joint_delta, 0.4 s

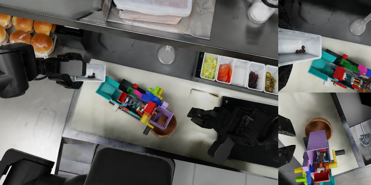R joints -38 -89 46 -133 7 -24 51, 305 -171 282, 10 51 -85, 38 77 51, 21. L joints 10 116 -1 -136 55 31 -20, 386 276 256, 31 -26 -92, -95 -18 -27, 73. Camera 153 -9 1110, 23 6 -97, 23 -97 0

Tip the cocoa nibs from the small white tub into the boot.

R500500500500500500500501 L514501516489499506503486
